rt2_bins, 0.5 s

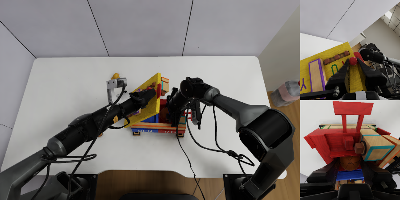R 284 -42 84, -7 31 -95, -99 7 10, 58. L 281 30 294, 58 -77 -26, -33 -51 79, 21. Camera 12 8 854, 40 3 -92, 0 -100 -4

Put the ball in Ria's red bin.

0 127 128 128 128 128 128 211 128 128 128 128 128 128 255
